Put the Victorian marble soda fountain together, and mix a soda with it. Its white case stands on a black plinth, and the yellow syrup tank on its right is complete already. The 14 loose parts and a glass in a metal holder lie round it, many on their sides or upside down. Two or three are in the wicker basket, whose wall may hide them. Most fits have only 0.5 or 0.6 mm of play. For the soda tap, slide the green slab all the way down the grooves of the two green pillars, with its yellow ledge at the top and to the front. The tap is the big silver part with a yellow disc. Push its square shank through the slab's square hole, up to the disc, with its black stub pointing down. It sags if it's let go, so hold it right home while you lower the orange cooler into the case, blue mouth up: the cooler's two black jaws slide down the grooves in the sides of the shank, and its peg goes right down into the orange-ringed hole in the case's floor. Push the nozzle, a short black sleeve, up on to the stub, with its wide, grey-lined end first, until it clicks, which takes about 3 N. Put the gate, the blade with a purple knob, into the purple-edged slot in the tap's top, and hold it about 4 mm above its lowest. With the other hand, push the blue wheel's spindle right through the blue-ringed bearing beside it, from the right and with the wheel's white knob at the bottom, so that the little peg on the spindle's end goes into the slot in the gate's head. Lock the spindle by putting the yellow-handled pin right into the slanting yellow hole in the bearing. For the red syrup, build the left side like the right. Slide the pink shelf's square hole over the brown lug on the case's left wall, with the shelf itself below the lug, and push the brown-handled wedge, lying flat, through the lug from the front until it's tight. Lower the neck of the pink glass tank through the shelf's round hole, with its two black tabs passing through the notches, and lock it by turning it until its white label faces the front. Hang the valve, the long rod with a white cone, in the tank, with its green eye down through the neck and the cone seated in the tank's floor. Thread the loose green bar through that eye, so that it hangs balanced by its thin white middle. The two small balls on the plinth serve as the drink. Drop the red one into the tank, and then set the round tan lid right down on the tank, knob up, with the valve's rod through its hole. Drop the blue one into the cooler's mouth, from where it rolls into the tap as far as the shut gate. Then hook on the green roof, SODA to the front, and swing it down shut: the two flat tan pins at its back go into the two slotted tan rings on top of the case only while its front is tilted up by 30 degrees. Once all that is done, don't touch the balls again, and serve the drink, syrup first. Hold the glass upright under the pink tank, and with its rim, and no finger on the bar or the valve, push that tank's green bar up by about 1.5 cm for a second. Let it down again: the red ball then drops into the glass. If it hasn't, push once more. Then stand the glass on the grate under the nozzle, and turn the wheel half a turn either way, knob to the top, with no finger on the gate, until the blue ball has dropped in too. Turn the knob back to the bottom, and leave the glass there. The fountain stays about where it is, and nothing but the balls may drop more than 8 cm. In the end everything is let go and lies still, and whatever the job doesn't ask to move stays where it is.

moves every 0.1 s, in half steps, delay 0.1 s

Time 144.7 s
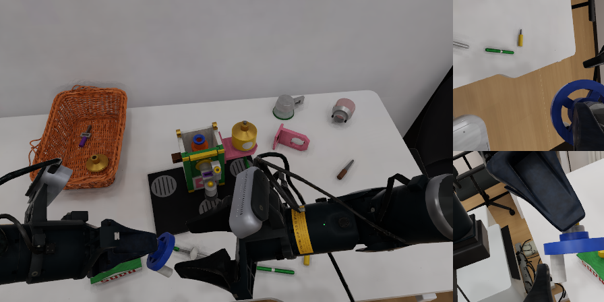C553 R485607290407536500509523597060 L474605289574559532565424492017

R496492496
R498496498
R498498498
hold
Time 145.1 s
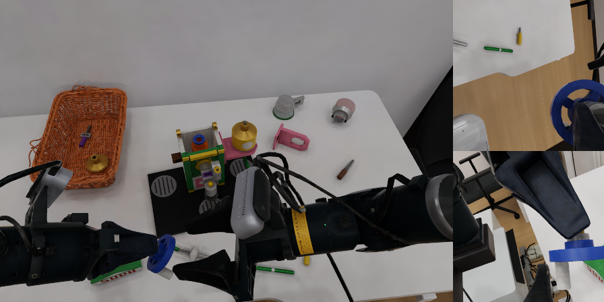C553 R485606290406534498507524597060 L474605289574559531564424492017

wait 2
R494504499
R490506499502500500500
R480510500
R474510501
R472508503504502500500
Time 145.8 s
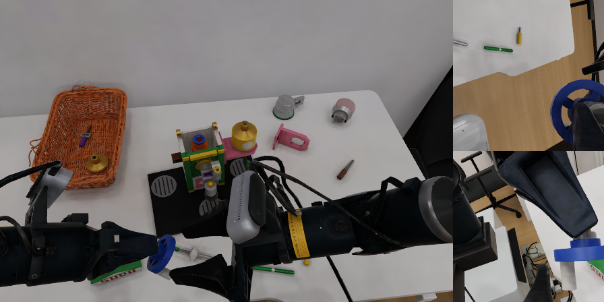C553 R483607288406534497506524597060 L475605289574559531564424492017

R479504506
R483506508
R483508508
R481510506
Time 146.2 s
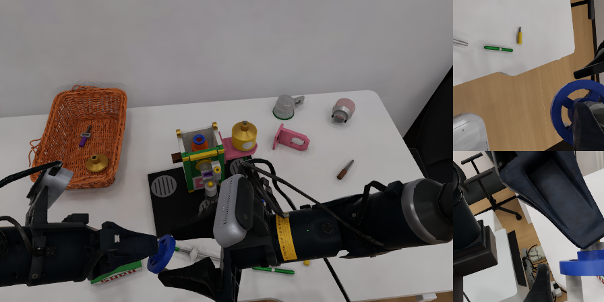C553 R480607288406533497506524597060 L475606289574559531564424492017

R481508506
R483508506
R485508507
R491506507
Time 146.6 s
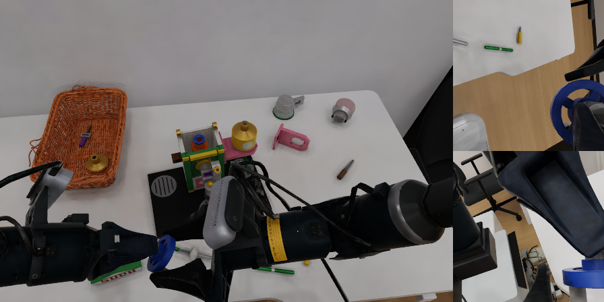C553 R477608288406533497506524597060 L475606289574559531564424492017

R495506508
R497506508
R497506508
R497504508
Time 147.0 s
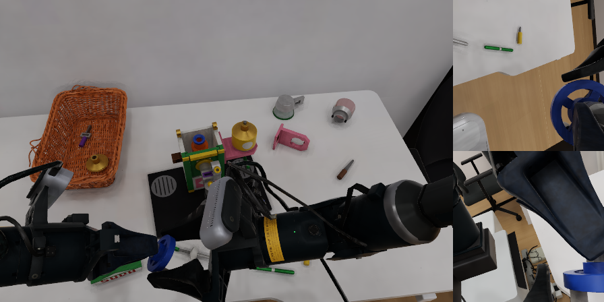C553 R477609288406533498506523597060 L475606289574559531564424492017

R497504506
R498502504
hold
hold
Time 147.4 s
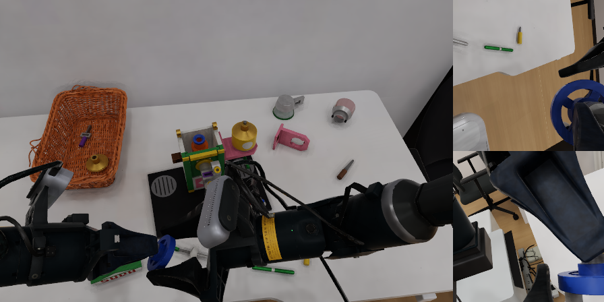C553 R476609289406534499507522597060 L475606289574559531564424492017

hold
R500500500500500500460
R500500500500500500460
R500500498500500500460
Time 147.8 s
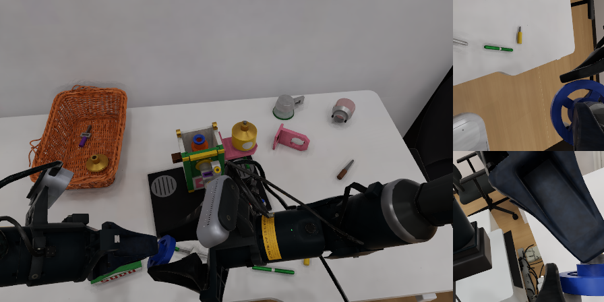C553 R476609289406534499507522597050 L475606289574559531564424492017

R500500498500500500460
R500500500500500500460
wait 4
L500500500500500500514
L500500498500500500510
